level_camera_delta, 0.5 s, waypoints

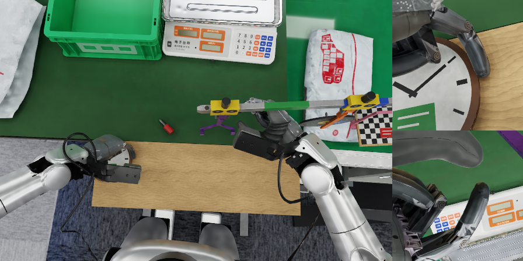R 100 703 179, -76 65 8, 6 -5 100, 18, tips 64 141 101, 66 139 130, 26 100 80, 22 99 84, 8 124 87. L -197 890 83, 29 90 -33, -42 -19 -88, 59, tips 45 -119 130, 25 -154 151, -11 -109 87, -17 -112 85, -26 -133 88. Camera 908, 0 98 20, 100 0 0

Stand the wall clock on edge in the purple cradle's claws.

R500500500500500500504t500500500r500500500 L493455501493490494499t500500500i500500500
